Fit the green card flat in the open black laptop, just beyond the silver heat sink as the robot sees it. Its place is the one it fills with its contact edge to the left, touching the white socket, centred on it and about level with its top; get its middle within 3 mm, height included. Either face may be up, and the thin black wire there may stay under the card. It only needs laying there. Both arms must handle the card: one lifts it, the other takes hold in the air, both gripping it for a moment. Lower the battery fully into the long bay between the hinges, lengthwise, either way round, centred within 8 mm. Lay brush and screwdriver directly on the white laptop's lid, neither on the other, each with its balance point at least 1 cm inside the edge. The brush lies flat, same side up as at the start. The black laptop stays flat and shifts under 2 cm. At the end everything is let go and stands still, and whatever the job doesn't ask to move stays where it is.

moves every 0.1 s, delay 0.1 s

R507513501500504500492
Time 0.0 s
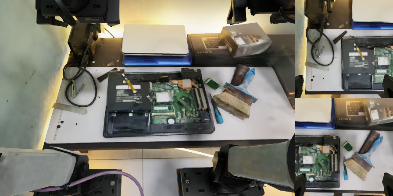C557 R556566341492589544600507504090 L472570340501587549600497504090

R514527502499509500492
R518533502499512500495
R521532504501514500491
R523529507503516500491
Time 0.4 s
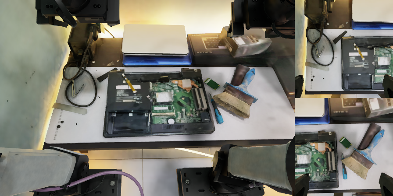C557 R559576341494592540600508497080 L472570340501587549600497504090

R522527507504516499500
R523527508504517499492
R523528509504517499492
R523527508504517499500
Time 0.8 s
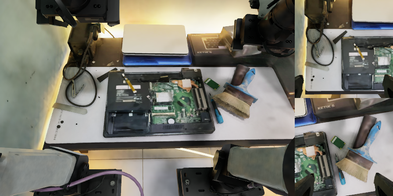C557 R565588342499592539598508483068 L472570340501587549600497504090

R524528508503518499492
R525531509503518499492
R524531509502518499500
R524534509502518499500
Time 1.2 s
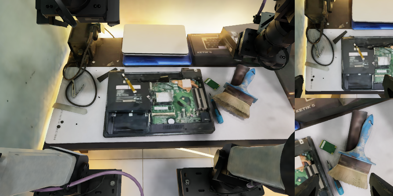C557 R571599343506592538594508468059 L472570340501587549600497504090

R524533510502517499500
R524531509502517499500
R519520508502513499500
R516515507503511499500
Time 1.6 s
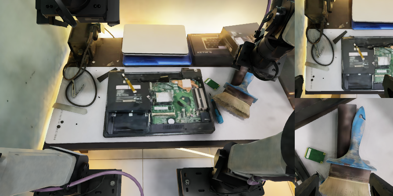C557 R576611345511593535588507454059 L472570340501587549600497504090

R514513507503510499500
R513516504501509499500
R512516503500508499500
R511513502500507499500
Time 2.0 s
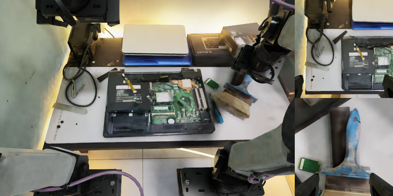C557 R579616347514592536585507447059 L472570340501587549600497504090

R510510501500507499500
R509510501500506500500
R508510500500506500500
R508511499499506500500
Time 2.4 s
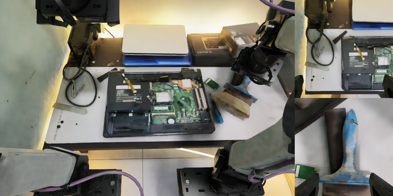C557 R581619348516592535583507444059 L472570340501587549600497504090

R507509499499505500500
R506507498499504500500
R505504497500503499500
R504503497
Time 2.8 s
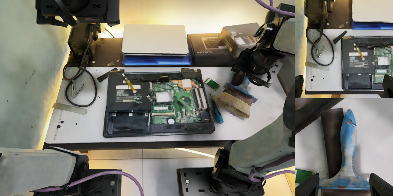C557 R582621348517592535581507442059 L472570340501587549600497504090

R504503497
R504501497
R503501498
R502501498
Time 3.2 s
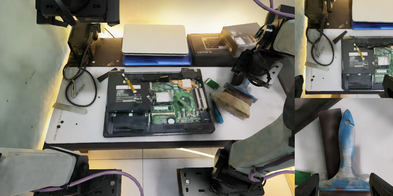C557 R583621348518592535580507441059 L472570340501587549600497504090

hold
hold
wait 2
R503510503
R506518506
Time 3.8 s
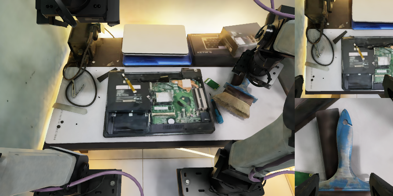C557 R583621348518592535580507440059 L472570340501587549600497504090

R507522507499500501500
R506518508
R505511510
R503509510
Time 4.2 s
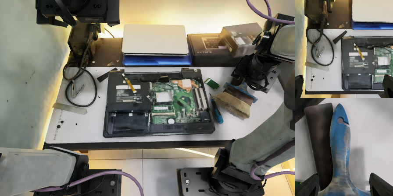C557 R585628348518593532578506438059 L472570340501587549600497504090

R502509508
R501509507
R501508506
R501508506
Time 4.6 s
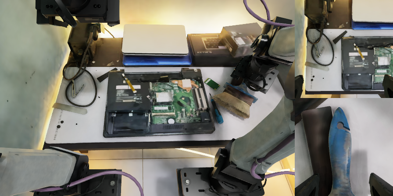C557 R587631350519593533578506438059 L472570340501587549600497504090

R501509506
R500507505
R499504504
R498502503
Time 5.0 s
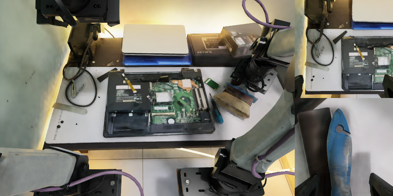C557 R587633351519593533578506438059 L472570340501587549600497504090

R498501502
R498502502
R498502501
R498502501
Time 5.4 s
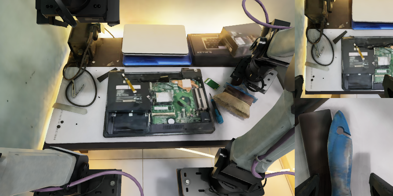C557 R588633351519592533579506438059 L472570340501587549600497504090

R498501501
hold
hold
hold
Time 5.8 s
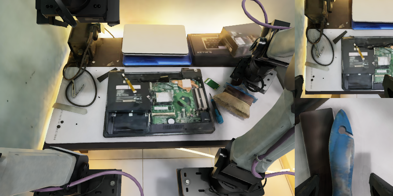C557 R587633352518592534579506440059 L472570340501587549600497504090

hold
R500500500500501500460
R500500500500501500460
R500500500500501500461
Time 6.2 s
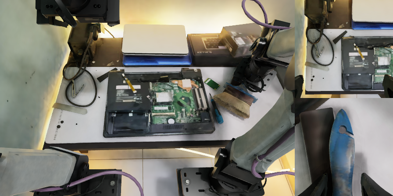C557 R587633352518592534579507440035 L472570340501587549600497504090

R500500500500500500470
R500500500500500500470
R499500500500500500470
R500494500
R500489500
R500478500
R500466500
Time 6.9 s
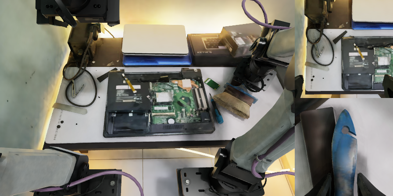C557 R587633351517593533579507440030 L472570340501587549600497504090

R489453500502494499490
R478446499503487498490
R466456504503482499490
R458469512501479500490
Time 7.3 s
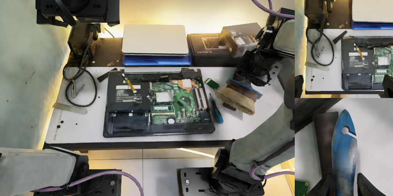C557 R584623350516592534582506444030 L472570340501587549600497504090

R461480516500480500490
R462483520500480500490
R464484524501480500490
R468486524501482500490
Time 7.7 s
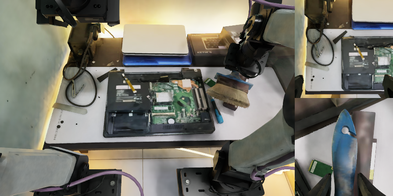C557 R571618354509593536592506462030 L472570340501587549600497504090

R466488525501481500490
R465489526501480500490
R468489525502482500490
R467489526502481500490
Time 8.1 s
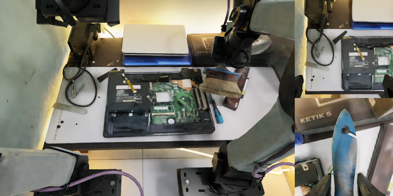C557 R561617361502593536598506480030 L472570340501587549600497504090

R466489527502480500490
R469489525502482500490
R467489526502480501490
R465490527502479501490
